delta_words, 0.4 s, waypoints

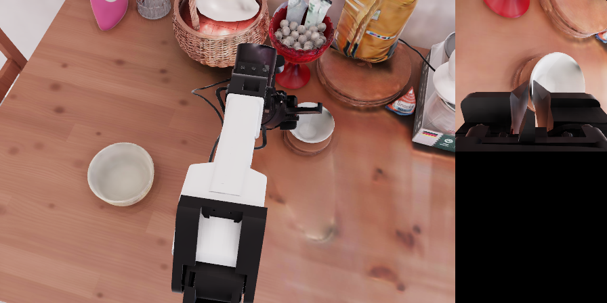R 117 711 432, 49 81 33, 87 -44 -23, 4. Camera 766, 0 89 45, 100 0 0

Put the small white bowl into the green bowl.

R left 10 up 26 near 4 tipaway 0 close 4
